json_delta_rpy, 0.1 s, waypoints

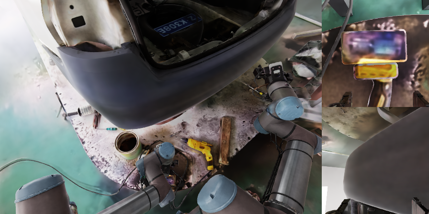R 768 -620 579, 95 -24 -21, 25 97 0, 87. L 407 -118 93, 0 0 -100, 9 100 0, 88. Camera 196 -100 1097, 54 1 -84, 1 -100 -1

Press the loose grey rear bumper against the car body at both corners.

{"right": {"position": {"x": 1.5, "y": 0.2, "z": -0.4}, "rotation": {"roll": 0.1, "pitch": 0.0, "yaw": 0.3}}, "left": {"position": {"x": -0.1, "y": -0.6, "z": 0.1}, "rotation": {"roll": 0.2, "pitch": -0.5, "yaw": 0.3}}}
